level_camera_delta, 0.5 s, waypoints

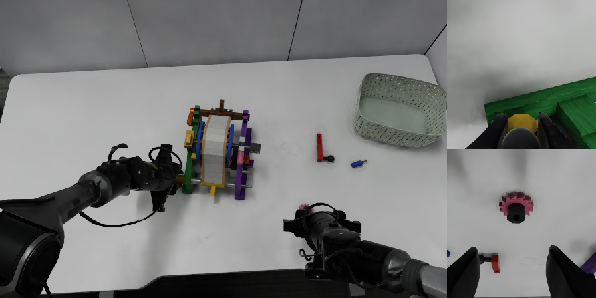R 175 769 207, 3 87 50, -100 1 4, 47. L -125 811 312, 29 91 31, 11 -35 93, 20. Camera 861, -2 90 43, 100 2 0

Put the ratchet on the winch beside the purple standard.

R502568541500501501485 L500500500500500500480
